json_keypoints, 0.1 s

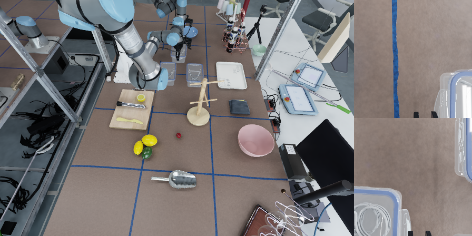R 352 99 76, 0 9 -100, -4 -100 -9, 19. L 360 355 75, -1 -9 -100, -3 -100 9, 19. Camera 396 -1134 1002, -2 57 -82, 100 5 1
{"right": {"points": [351.1, 88.6, 195.4, 352.3, 118.3, 77.5, 350.9, 79.6, 74.2]}, "left": {"points": [360.5, 366.4, 194.7, 358.9, 336.0, 77.0, 360.2, 374.9, 73.4]}}

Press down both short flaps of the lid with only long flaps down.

{"right": {"points": [349.6, 94.1, 185.9, 350.6, 123.5, 68.0, 349.2, 84.8, 64.7]}, "left": {"points": [360.0, 359.5, 186.3, 358.4, 328.8, 68.6, 359.9, 368.2, 65.0]}}
